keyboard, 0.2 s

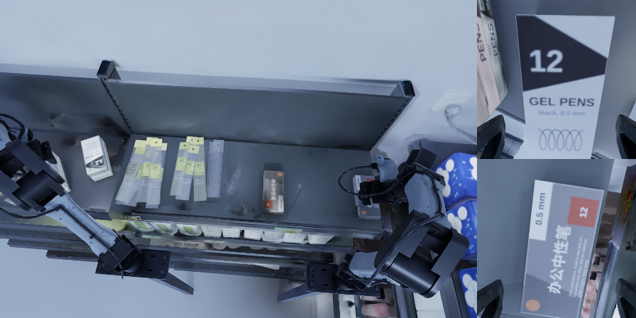R 439 856 331, -3 97 25, 100 1 9, 92. L -622 843 415, -2 100 4, 87 0 49, 87. Camera 930, 1 88 47, 100 -1 0

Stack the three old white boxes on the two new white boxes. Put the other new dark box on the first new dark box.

R> d1 f7 w3 e4 L> f26
